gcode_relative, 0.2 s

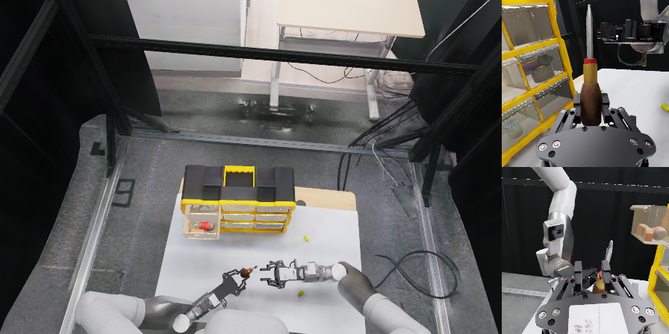R 281 -35 215, -17 95 25, 98 15 10, 24. L 286 37 145, 65 -74 18, -71 -67 -20, 24. Camera 56 15 1346, 48 3 -87, 10 -99 2

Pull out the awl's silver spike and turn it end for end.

T1 G91 G1 X0.4 Y0.8 Z-0.4 A0.4 B0.5 C0.1 S24.0
T2 G91 G1 X-2.1 Y-2.1 Z3.7 A-0.5 B-1.0 C-0.4 S0.0
